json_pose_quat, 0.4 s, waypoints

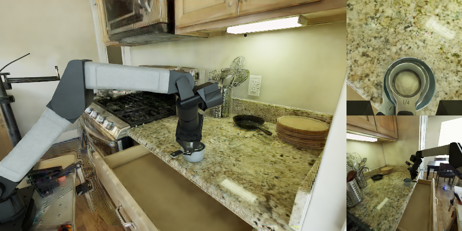R 504 -84 65, 38 43 -82, 73 -69 -3, 23. Camera 222 -498 361, 45 83 -33, 87 -48 -3
{"arm": {"position": [0.504, -0.084, 0.065], "rotation": [0.129, -0.879, -0.373, -0.269], "gripper": 0.023}}

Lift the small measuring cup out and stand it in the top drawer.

{"arm": {"position": [0.506, -0.085, 0.064], "rotation": [0.126, -0.878, -0.374, -0.271], "gripper": 0.000}}
